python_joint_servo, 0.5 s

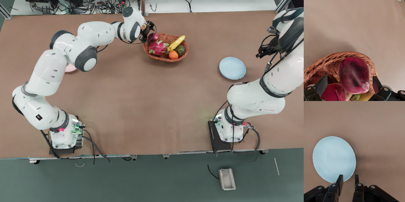R joints -17 1 -21 -135 15 126 -47, 387 -771 173, -1 25 -97, -2 -97 -25, 24. L joints -48 51 7 -77 -24 156 -77, 636 -45 113, 29 -39 -88, 74 -50 46, 85. Camera -301 -8 1137, 37 -2 -93, -4 -100 1
right.servo_j([-0.296, 0.013, -0.374, -2.363, 0.268, 2.193, -0.813])
right.gripper.move(0.024)
left.servo_j([-0.841, 0.894, 0.121, -1.349, -0.422, 2.728, -1.345])
left.gripper.move(0.085)

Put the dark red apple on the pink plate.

right.servo_j([-0.296, 0.013, -0.374, -2.361, 0.268, 2.193, -0.813])
left.servo_j([-0.832, 1.093, 0.124, -1.103, -0.397, 2.701, -1.367])
